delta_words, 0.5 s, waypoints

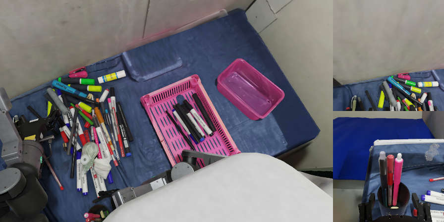R -170 840 13, -85 38 -36, -39 1 92, 70. L -317 694 243, -21 61 76, 96 -3 29, 70. Camera 906, 0 94 34, 100 0 0

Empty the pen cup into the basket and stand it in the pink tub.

R left 9 down 4 near 3 tipaway 0 open 1
